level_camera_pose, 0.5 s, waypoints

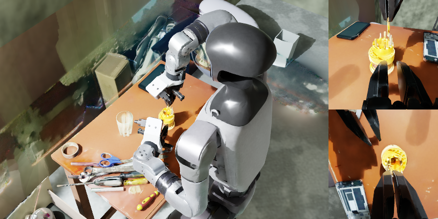R 6 932 840, -13 99 -9, -67 -2 74, 3. L -9 981 790, 36 22 91, 93 0 -37, 12. Camera 1049, -1 75 66, 100 1 0
R502733460487599491433498574003 L498745448536522591593500463012

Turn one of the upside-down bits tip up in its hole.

R502733460488599489433500574000
